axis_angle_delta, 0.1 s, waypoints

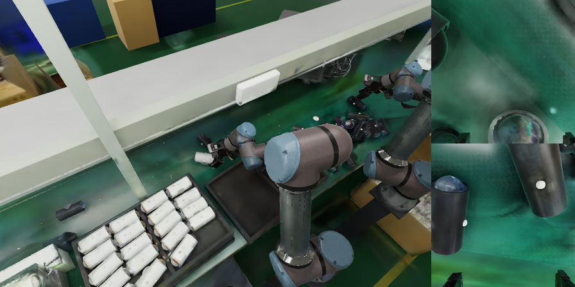R 511 -557 121, 51 12 -85, -22 97 0, 87. L 630 372 27, 35 40 -85, -76 65 0, 88. Camera 48 709 1030, 52 -32 -79, -52 -85 0

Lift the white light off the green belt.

right position: -1.2 11.3 3.0; rotation: -0.01 0.03 1.00 17.0; gripper: 8.7
left position: 0.0 0.0 -0.3; rotation: 0.38 0.86 -0.33 0.4; gripper: 4.6
